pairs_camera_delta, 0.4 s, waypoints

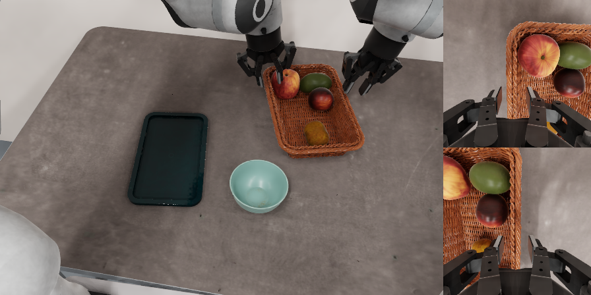R 316 -143 879, -20 62 76, 98 7 21, 34. L 115 -167 898, 21 60 78, 98 -18 -12, 34. Camera 713, 0 -62 -78

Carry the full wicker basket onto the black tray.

R: position x=-14 y=+36 z=+42 rotation rx=+0.0 ry=-0.4 rz=+0.2 grip=+1 | L: position x=+9 y=+32 z=+44 rotation rx=-0.1 ry=-0.2 rz=-0.5 grip=-1
